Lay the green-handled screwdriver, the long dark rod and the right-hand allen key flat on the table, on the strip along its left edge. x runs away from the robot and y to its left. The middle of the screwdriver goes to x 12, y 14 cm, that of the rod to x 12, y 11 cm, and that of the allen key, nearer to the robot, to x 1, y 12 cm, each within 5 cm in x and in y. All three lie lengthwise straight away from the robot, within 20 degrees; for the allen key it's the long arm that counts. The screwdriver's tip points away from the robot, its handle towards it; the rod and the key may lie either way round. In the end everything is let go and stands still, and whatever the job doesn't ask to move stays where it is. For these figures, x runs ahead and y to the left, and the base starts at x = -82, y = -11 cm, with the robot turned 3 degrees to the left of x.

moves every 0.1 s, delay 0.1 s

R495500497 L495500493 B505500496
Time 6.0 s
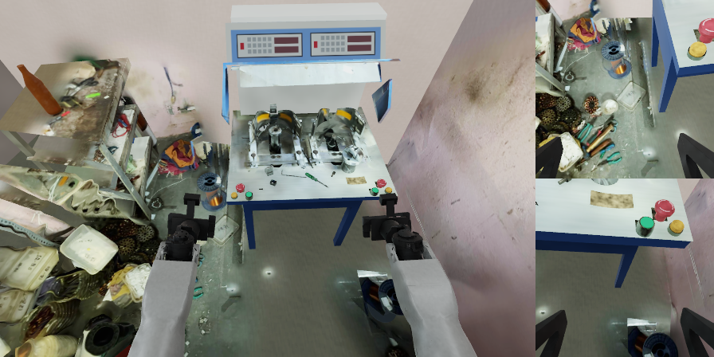C552 R587686361509563577599486501089e577651210 L439685361491562578599515499089e448651210 E500551

R489498496500498500500 L493500486500499500500 B510499491
R486499493500497500500 L489501481499498500500 B515498488
R485497494500497501500 L490504480499498499500 B518498486
R487496494501497501500 L490502481500498499500 B519498486
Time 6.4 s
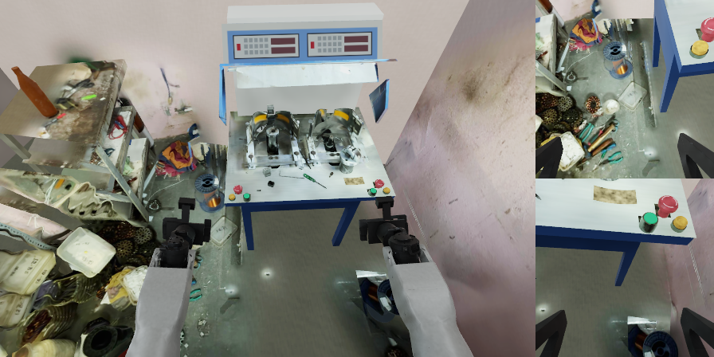C551 R587690357508564577599485503089e580654207 L439688355490562578599515500089e451654204 E500551

R486497494 L490501481500498500500 B520497485
R485498493500497500500 L491502480499498500500 B520497486
R485498493500497501500 L491503480499498500500 B520497486
R486496494 L490502480499498500500 B519497486
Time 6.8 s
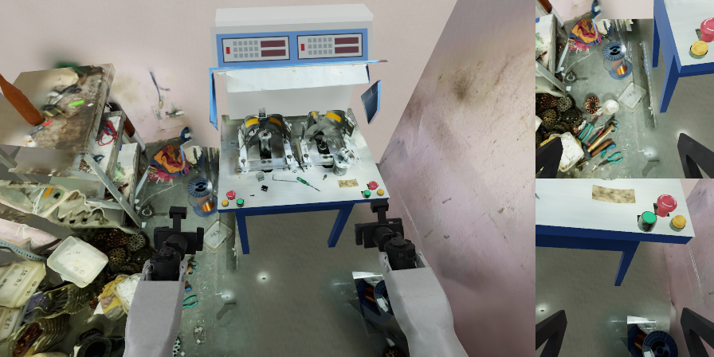C552 R582690355505564577599485506089e580654205 L434687348487562578599516504089e451653198 E500551

R486497494500497501500 L491502480499498499500 B519497485
R484498493500497500500 L492502480499498499500 B519497485
R486497493500497500500 L492502480500498500500 B519497485
R487497493 L492502480500498500500 B520497486
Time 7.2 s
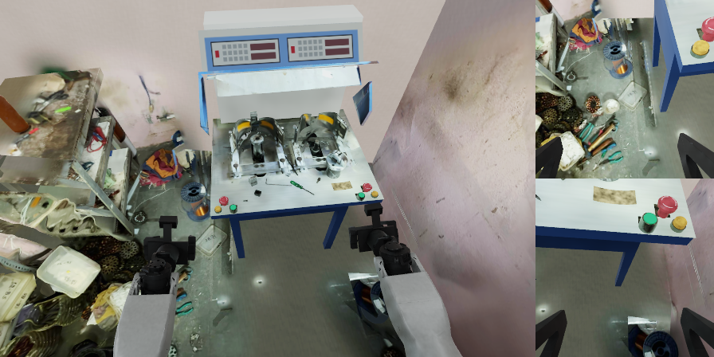C551 R580688357504564577599485508089e580653206 L431685347486561578599516506089e451651196 E500551

R487497493500497501500 L492503480499498499500 B520496486
R486498492500497501500 L492502480499498499500 B520496486
R487498492501497500500 L492502480499498499500 B520496486
R487498492 L494503480499498499500 B520497485
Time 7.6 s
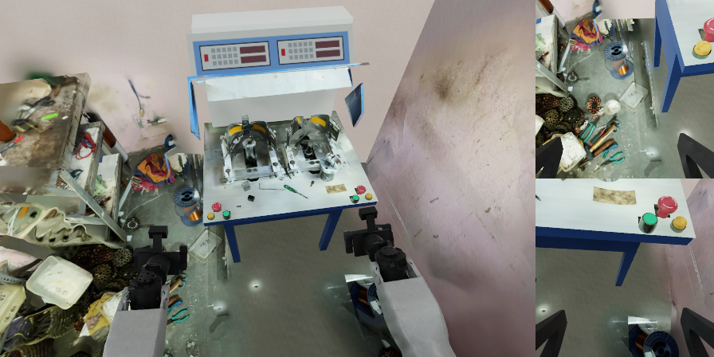C553 R573691347500564577598485512089e580655197 L424688330482562577598516510089e451651181 E500551

R487497492500497501500 L494503479500498499500 B519497485
R487496493500497501500 L494502479500498499500 B519497486
R488496493 L493503479499498499500 B519497486
R486498492500497501500 L494503479499498499500 B520497486
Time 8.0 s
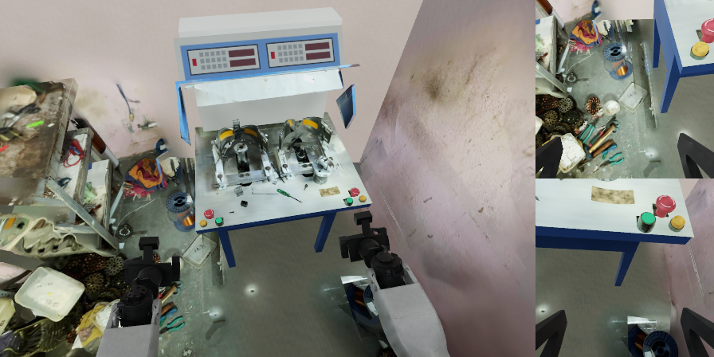C551 R569690345498564577598485514089e579653194 L421687324480562576598516512089e451648176 E500551

R486498492500497501500 L494502479500497499500 B520497486
R488497492500497500500 L495503479 B520497485
R487497492 L495504479499498499500 B520497485
R487497492501497500500 L494503479499498499500 B520497486
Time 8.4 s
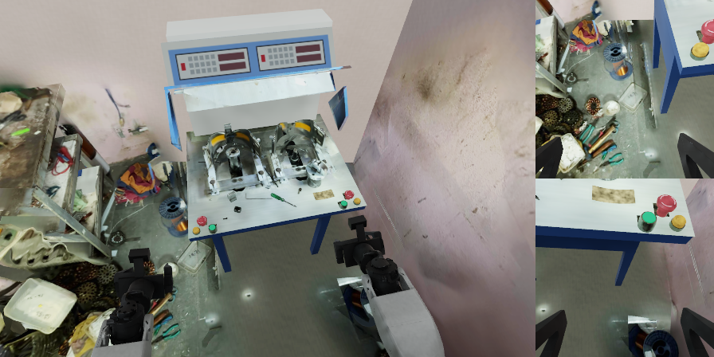C552 R559692341496564577597485517089e574655191 L412690316478561576597516515089e447648169 E500551

R487498491501497501500 L494502479499498499500 B520497486
R488498491 L495502479499498499500 B520497486
R488497492500497500500 L495503478499498499500 B519497485
R488497492500497500500 L495503479500498499500 B519497485
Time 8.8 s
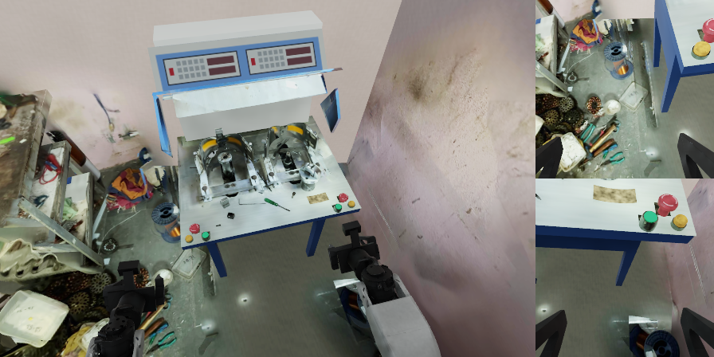C551 R560689336493564577597486520089e579651187 L414686307475562575597516518089e454642162 E500551

R488496492500497501500 L495503479500498499500 B519497486
R489497491 L496504478499498499500 B520497486
R489498491500497500500 L496503478499498499500 B520497486
R488498491501497500500 L496503479499498499500 B520497486
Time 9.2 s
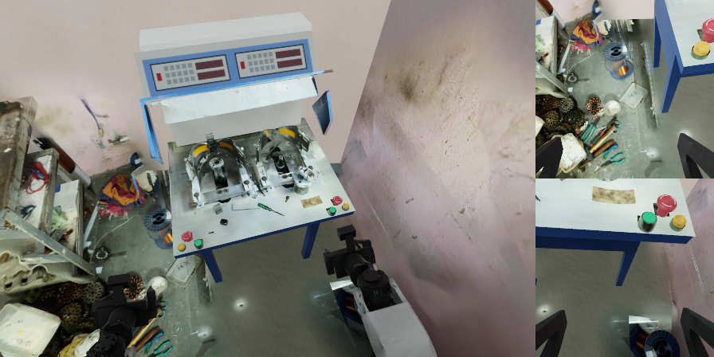C551 R554692332491564576596486522089e577653183 L409689299474561574596517520089e453642155 E500551

R489497491501497500500 L496503479500497499500 B520497486
R489497491 L496502478 B520497486
R489497491500497500500 L497503477499498498500 B520497486
R489497491500497501500 L496503477499498498500 B520497485
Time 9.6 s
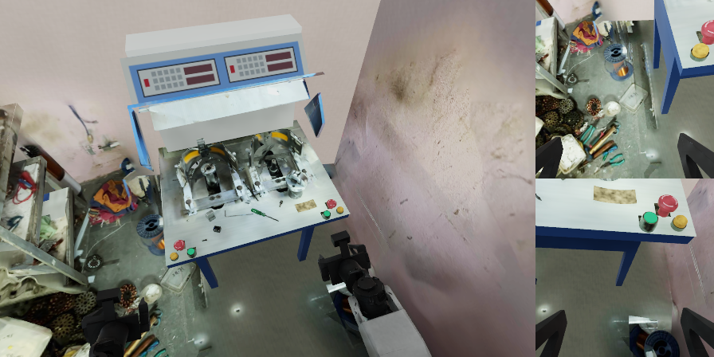C551 R549688332489564576596486526089e577648184 L406685295471561574596517524089e455634153 E500551

R490497491500497500500 L496502479500497499500 B520497485
R490498490 L497503479 B520497485
R489498490500497500500 L497504478499498499500 B520497486
R489497490500497501500 L496503477499498499500 B519497486
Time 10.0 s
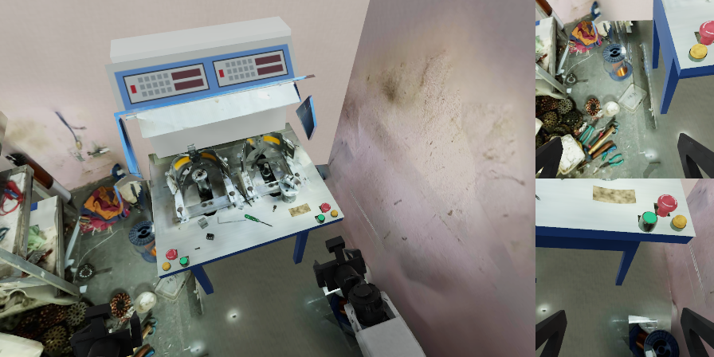C551 R544689327486564575595486529089e577649181 L402686285469561573595517527089e458631146 E500551

R490497491501497501500 L497502477499497499500 B519497486
R490497491 L498503477499497498500 B519497486
R489498489500497500500 L497503478 B520497486
R489498489500497500500 L496503478500498499500 B520497486
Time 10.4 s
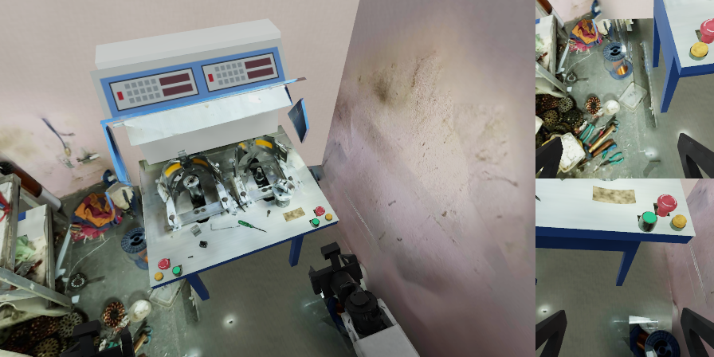C551 R543690319484564575594486531089e578649173 L402687275468562572594516529089e461628138 E500551

R490497490500497500500 L497502478 B520497486
R491498490 L498503477499497499500 B520497486
R490497490501497500500 L498503477499497499500 B520497485
R490497490501497500500 L498503477 B520497485
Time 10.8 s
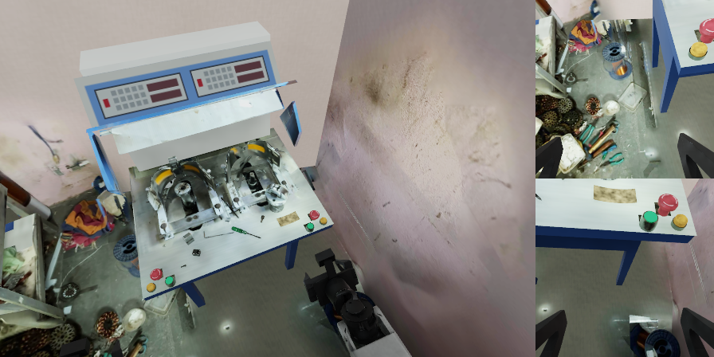C552 R539693318481564575593486535089e581651174 L400690268464561570593517533089e466626136 E500551

R491498490 L498503477500498499500 B520497486
R491498490500498500500 L497503477500497499500 B520497486
R490497489500497501500 L498503477499497498500 B520497486
R490497489500497501500 L499503477499498498500 B520497486
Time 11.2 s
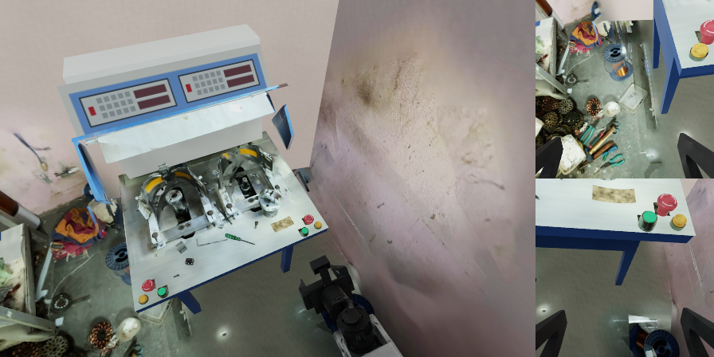C552 R532691310479564574592486538089e578647167 L395688256462562569592516536089e465619128 E500551

R492498490500497500500 L498502478500498499500 B520497485
R491498489500497500500 L498502477500497499500 B520497485
R494497494 L501503485 B515498490
R498497498 L503503494 B510498495
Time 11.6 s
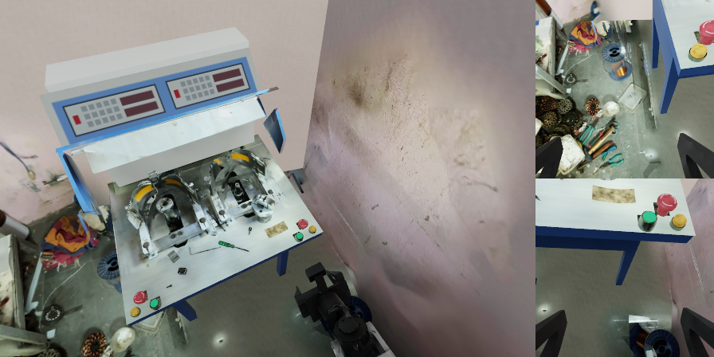C551 R531689310477564573590486540089e581644169 L395686251460562568591516538089e471614128 E500551

R499497501 L503502500 B505499498
R499497501 L503502500
R500497501 L502502500
R499497502
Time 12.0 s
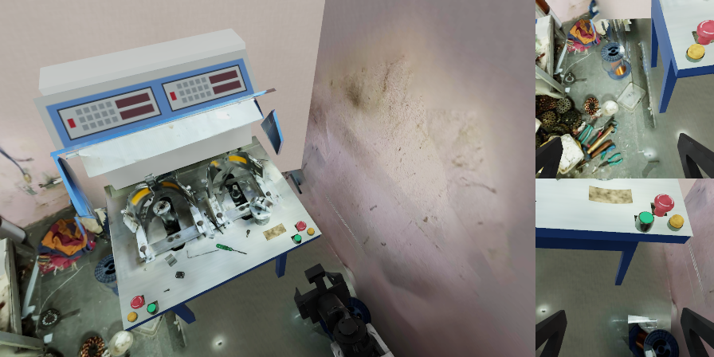C550 R531686310477564573590486541089e582642169 L396684250460562568591516539089e472611127 E500551

R499498502
R499499501
hold
L508499510499507499500
L515499520499514499500
L524498534499523499460
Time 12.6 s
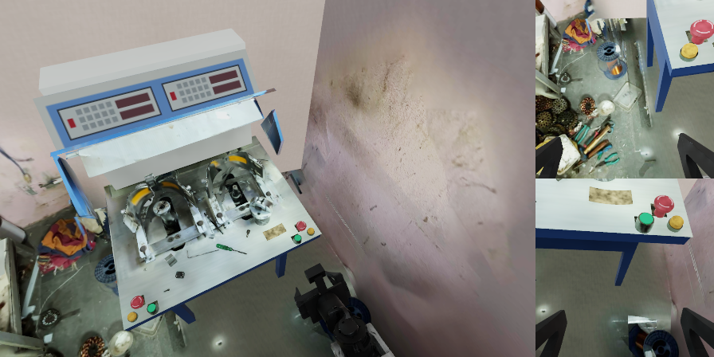C550 R531686310477564573590486541089e582642169 L399685253467563570594513532089e468612128 E500551

L529496544500529499460e453510508
L536496553501534499460e447517518
L537495559502535499474
L541495561499538498490
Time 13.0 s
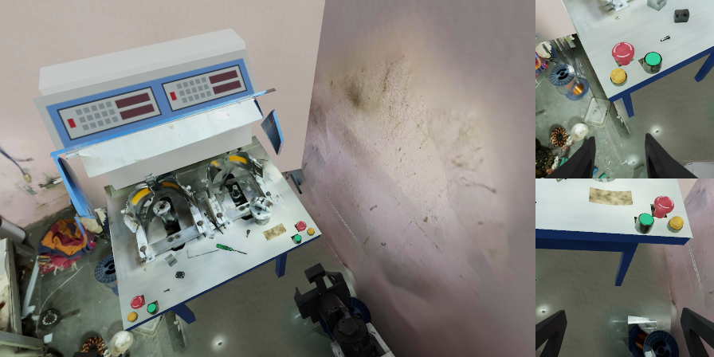C550 R531686310477564573590486541089e582642169 L414684271500563578599510492030e450615132 E500551

L543496564496542499500e417526553
L549497571492547501500e407528573
L553495578490550503500e397528595
L551493579488551506500e393521611
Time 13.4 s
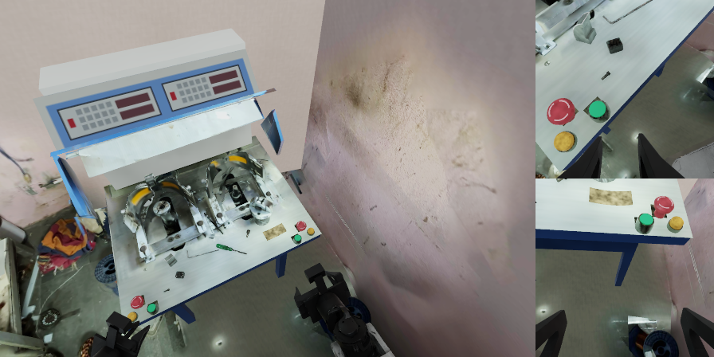C550 R531686310477564573590486541089e582642169 L427684287530566569589506456028e430622146 E500551

L546494572487548508500e399515614
L536494563488543509500e410508609
L530494558488539510500e419503608
L521493550490533511500e432499597
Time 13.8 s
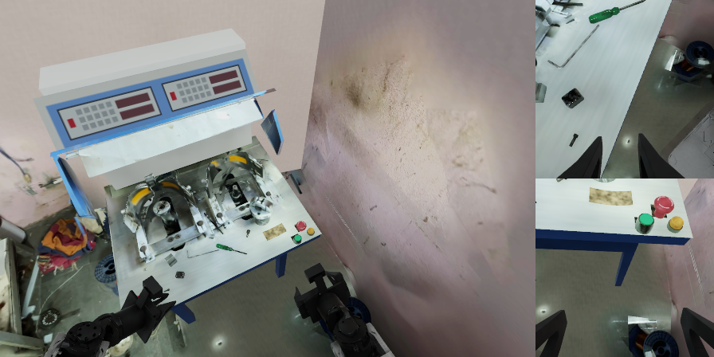C550 R531686310477564573590486541089e582642169 L440684300549571550570503429028e412626166 E500551

L517494546491530511500e443496593
L512495540492526511500e453494584
L511495538493524511500e462493580
L508496534494521511500e470493572
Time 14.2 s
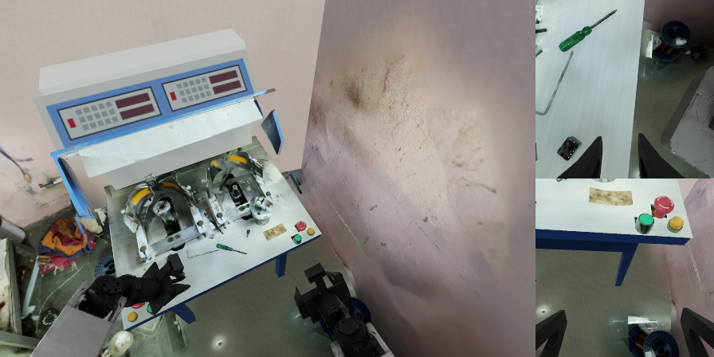C550 R531686310477564573590486541089e582642169 L447684310554578532550501413028e400627186 E500551

L508496533495520510500e476493569
L507496531496518510500e482494563
L508496530496517510500e487494561
L506496529497516510500e491495556
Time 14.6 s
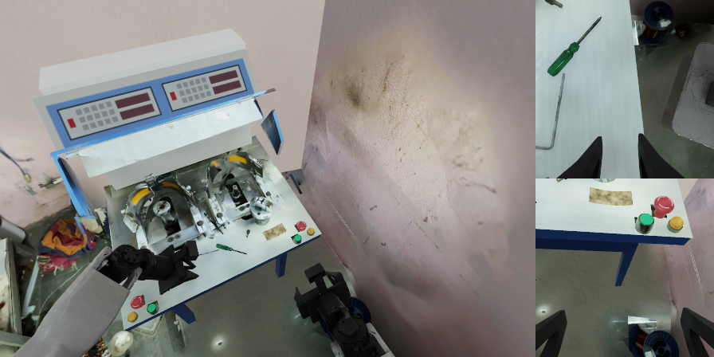C550 R531686310477564573590486541089e582642169 L451684316552584517532499405028e395626203 E500551

L507496529497515509500e495496555
L507496528498514509500e498496551
L508496528498515509500e502496551
L508496527498515509500e504497548
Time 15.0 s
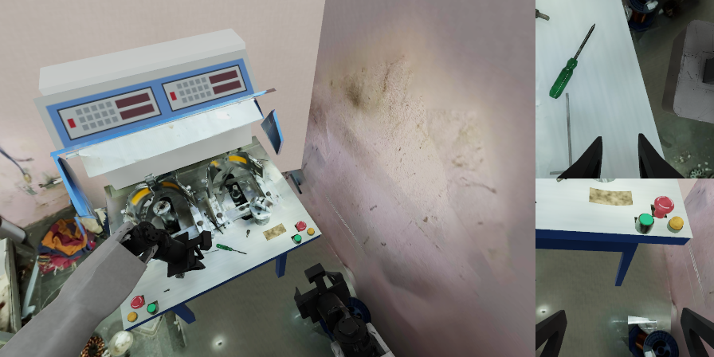C550 R531686310477564573590486541089e582642169 L455684323546589504516496401028e394626219 E500551

L509497528499515509500e508497548
L509497527499514509500e509497545
L515500533499520512500e517497557
L522503539499526514500
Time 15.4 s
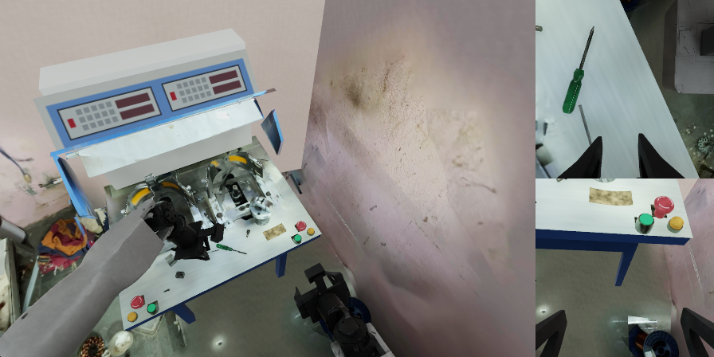C550 R531686310477564573590486541089e582642169 L458685330535594493497494400028e397625234 E500551

L522511539499525514500e530496566
L521518538499524514500e532496563
L515520530500518510500e525496547
L509520522501511506500e518497531
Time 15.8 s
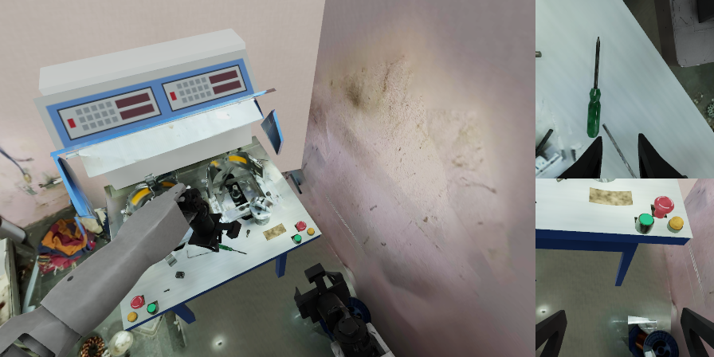C550 R531686310477564573590486541089e582642169 L464692338520597485475490404028e403625249 E500551

L503510513501504503500
L498502505
L495501501
L495501500
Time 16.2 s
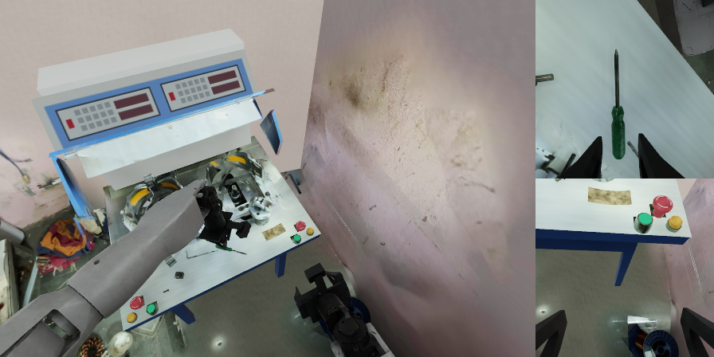C550 R531686310477564573590486541089e582642169 L467694341518597485471490405028e407624255 E500551

L496501499
L497501499
hold
hold
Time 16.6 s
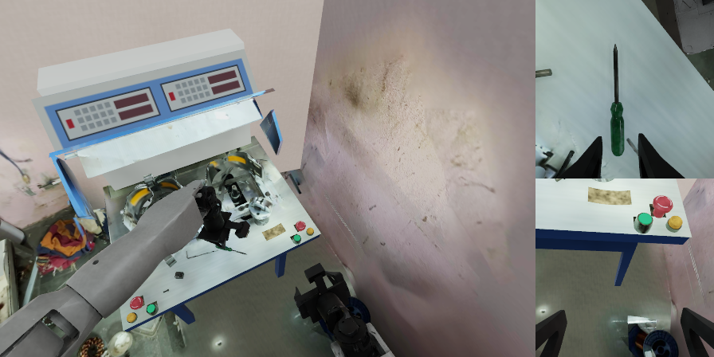C550 R531686310477564573590486541089e582642169 L466694341517597485471490405028e407624255 E500551

hold
L498502500
L496504501
L496505501
L497506500
L500506500
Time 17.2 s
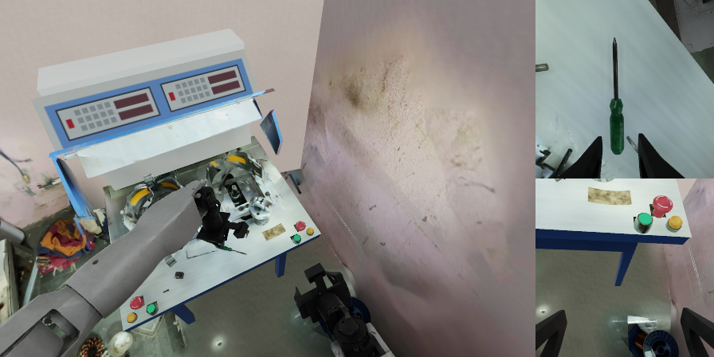C550 R531686310477564573590486541089e582642169 L465696341517597485471490405028e407624255 E500551

L500505500e497496503
L501504500e496495503
hold
L500499502
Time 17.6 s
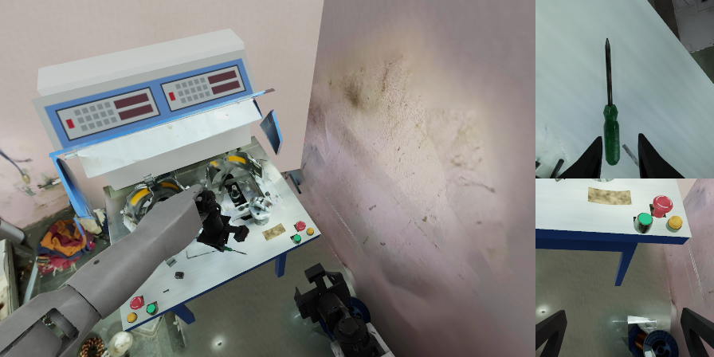C550 R531686310477564573590486541089e582642169 L465699340517597484470489405028e406623255 E500551

L500498503
L500499502
hold
hold
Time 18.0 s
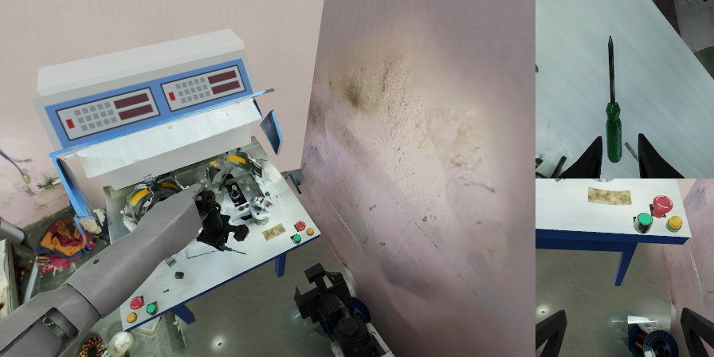C550 R531686310477564573590486541089e582642169 L465698340517597484470490405028e406623255 E500551

hold
L501503501
L502507502500499499500
L503506502
L503505500
L505505499
